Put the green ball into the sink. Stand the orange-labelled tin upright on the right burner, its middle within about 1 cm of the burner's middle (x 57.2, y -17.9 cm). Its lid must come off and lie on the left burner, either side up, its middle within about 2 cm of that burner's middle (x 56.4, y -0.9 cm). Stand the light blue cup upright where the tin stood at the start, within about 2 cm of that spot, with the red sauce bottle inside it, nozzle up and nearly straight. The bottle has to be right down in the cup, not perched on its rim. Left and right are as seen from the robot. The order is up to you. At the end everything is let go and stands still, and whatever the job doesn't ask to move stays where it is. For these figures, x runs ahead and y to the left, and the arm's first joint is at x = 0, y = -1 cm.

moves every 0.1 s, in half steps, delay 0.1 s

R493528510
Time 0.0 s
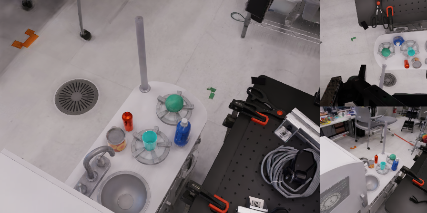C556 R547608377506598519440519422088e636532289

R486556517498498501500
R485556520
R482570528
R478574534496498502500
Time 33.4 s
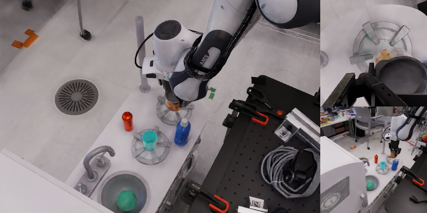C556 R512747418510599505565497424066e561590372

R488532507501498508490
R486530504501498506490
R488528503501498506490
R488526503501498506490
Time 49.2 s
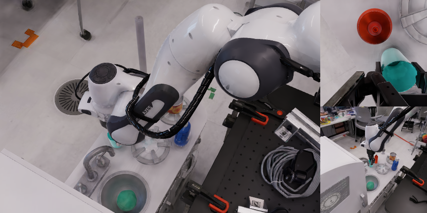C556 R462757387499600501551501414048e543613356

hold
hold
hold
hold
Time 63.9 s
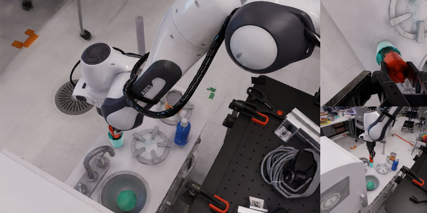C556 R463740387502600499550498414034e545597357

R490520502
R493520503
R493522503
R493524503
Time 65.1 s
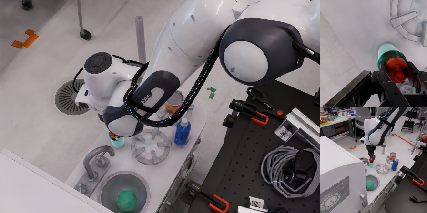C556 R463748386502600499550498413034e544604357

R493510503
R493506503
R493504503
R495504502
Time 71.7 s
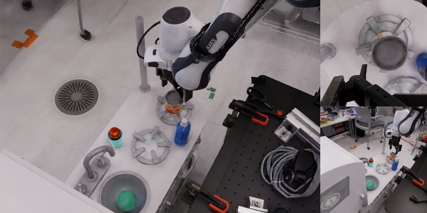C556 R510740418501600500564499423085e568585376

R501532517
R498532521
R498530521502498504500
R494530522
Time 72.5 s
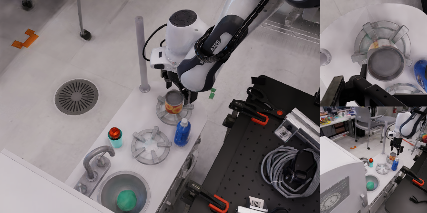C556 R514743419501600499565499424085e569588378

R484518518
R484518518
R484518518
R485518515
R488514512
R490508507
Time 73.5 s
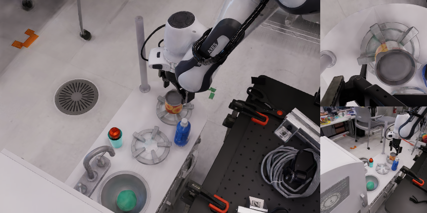C556 R511746422500600500565500424085e569592378

R502494495
R502496495
R502496495
R502496495
R502496495
R502496495
R504496494
R505496496
R505496496
R505496496
R505496496
R502504495
R502510495
R501514493
R499520494
R498522496
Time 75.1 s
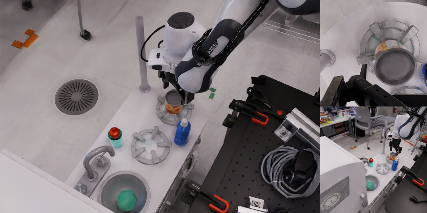C556 R511747421500600500565500424085e569592379

R496524502
R495520504
R494514507
R494510507
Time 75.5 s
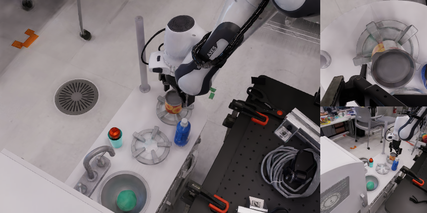C556 R512749420500600499565499424085e569594379

R494506507
R494506507
R495504504
R497504503
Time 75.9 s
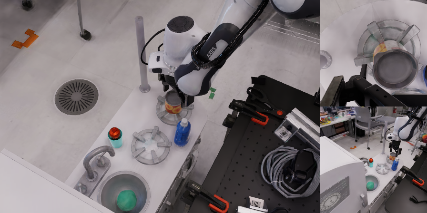C556 R511750420500600499565500424085e569595379

R500504504
R502502504
R502502504
R502502504
R502502504
R502502504
R503502503
R503502503
R503502503
R503502503
R503502503
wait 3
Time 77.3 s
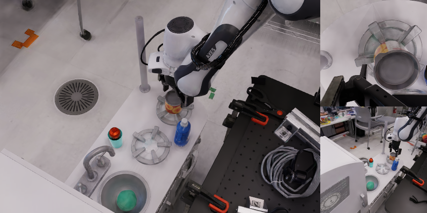C556 R511750420500600500565500424085e568595379

hold
hold
R498498501500500500460
R498498501500500500460
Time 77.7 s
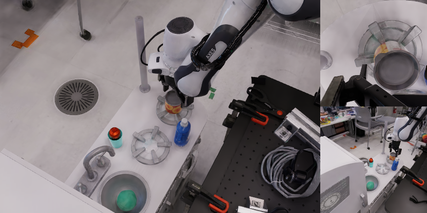C556 R511750420500600500565500424083e568595379

R500498500500500500460
R500498500499500498460
R502500499499500498460
R502500499499500498460
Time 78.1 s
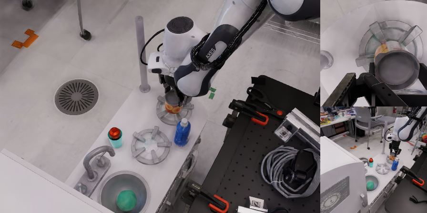C556 R511750421500600500565500424064e568595379

R502500499499500498460
hold
R505492496
R508486492
R504466489
R503446488
R484424459
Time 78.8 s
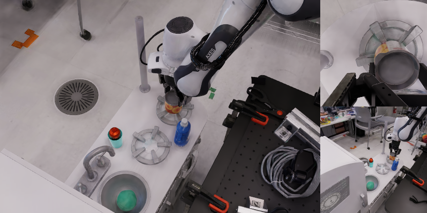C556 R511750421500600500565501424064e568594378

R468410427
R460420400
R461436386
R471452388
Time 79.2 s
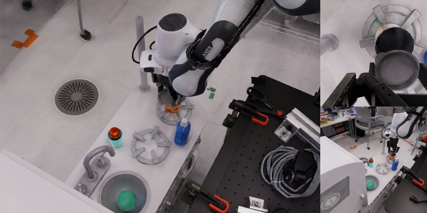C556 R504742415499600501566502425064e565588375

R476472395
R479484402
R480492410
R478508416
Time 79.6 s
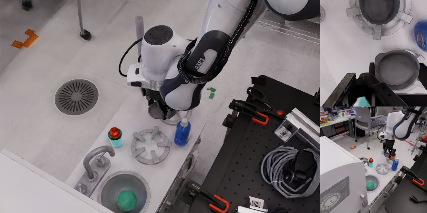C556 R497740400500600500567500425064e559585369

R478522420
R479532426
R486552443
R491564460
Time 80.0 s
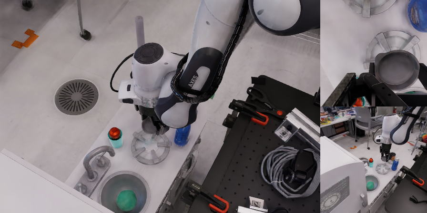C556 R492743389501600500567499425064e554585365

R492568477
R491564489
R492546497
R492538501
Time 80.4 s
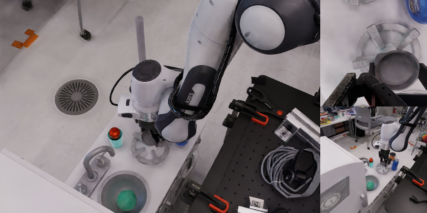C556 R492752383501600499567499425064e550593363

R493532503
R493528503
R495526502
R494524501
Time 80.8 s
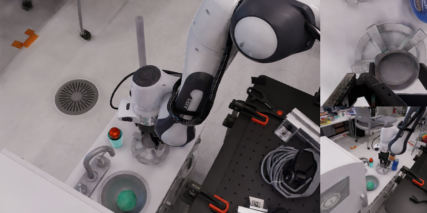C556 R491757383501600499566499425064e549597363

R496522500
R496522500
R496520502
R496514502
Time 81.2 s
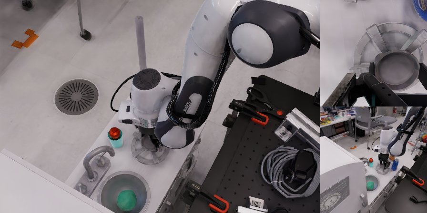C556 R491760383501600499566499425064e548600363

R496510502
R496504500
R496502500
hold
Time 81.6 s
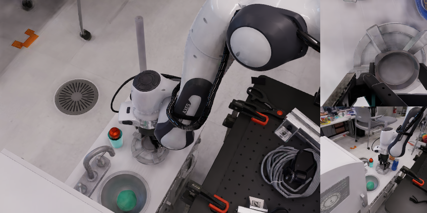C556 R491762383501600499566499425064e548602363

hold
hold
R500500500501504502521
R500500500501504502521
R500500500501502502521
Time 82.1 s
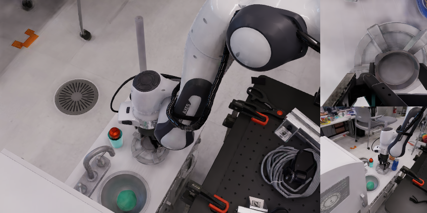C556 R491762383501600500566499425068e548602363

R499500498500502500513
hold
hold
hold
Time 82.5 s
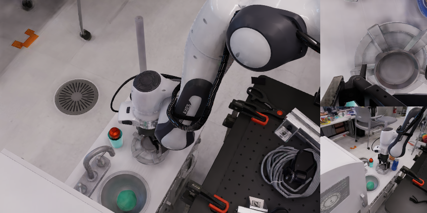C556 R490762384500600500566500425085e548602363

hold
R505472498
R508444494
R508398488
R507356477
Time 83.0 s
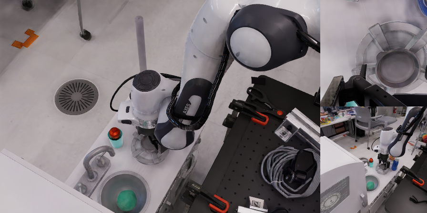C556 R490760384500600500565500424085e548600362

R508334453
R516366452
R523372433498500495500
R528394424497500493500
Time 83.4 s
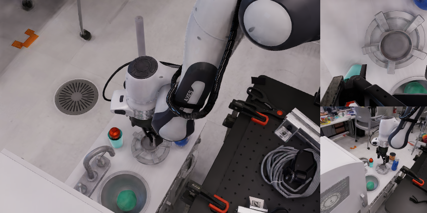C556 R486743382497600501565503424085e550586360

R525404413497500493500
R525426432497498493500
R528448455497498493500
R531466476499500492500
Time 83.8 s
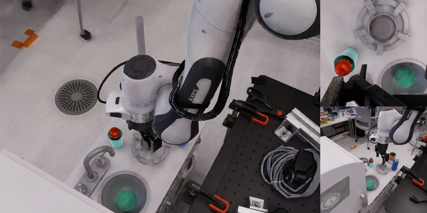C556 R485733372497600501565503424085e550576356

R532476488497500493500
R530482489497500493500
R526482491497500493500
R526480491498500495500
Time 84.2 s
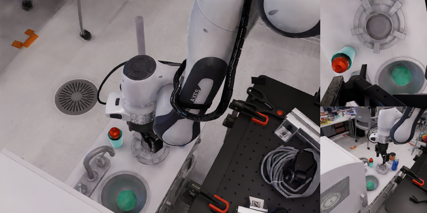C556 R485732371497600501565502424085e551574355

R525480491498500495500
R525480491498500495500
R525480491498500495500
R523480492498500495500
R523480492498500495500
R521480493
R519482494
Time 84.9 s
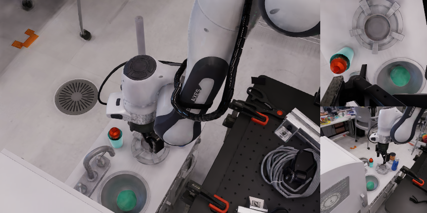C556 R486731371498600501565502424085e551574355

R517484495
R517486495
R517486495
R515486494
R515486494
R515486494
R515486494
R515486494
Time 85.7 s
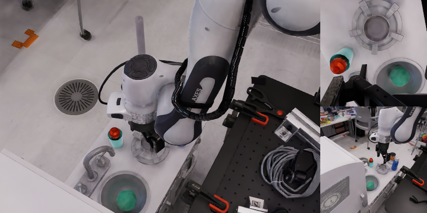C556 R487731371499600501565502424085e551573355

R513488494
R509490496
R505494496
R503498497
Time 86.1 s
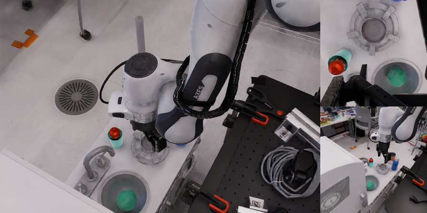C556 R488729371500600500565500424085e552571355

hold
hold
hold
hold
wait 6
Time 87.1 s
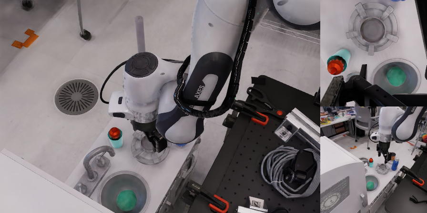C556 R489729370500600500565500424085e552571355

hold
hold
hold
hold
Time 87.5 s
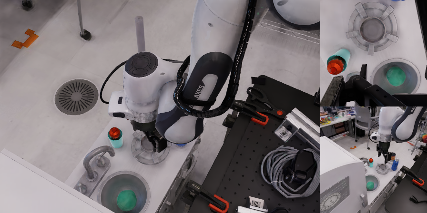C556 R489729370500600500565500424085e552571355

hold
hold
hold
hold
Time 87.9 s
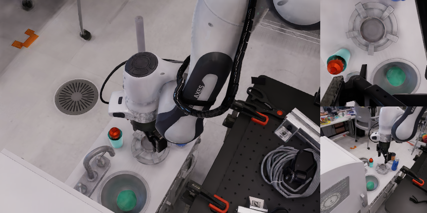C556 R489729370500600500565500424085e552571355

done
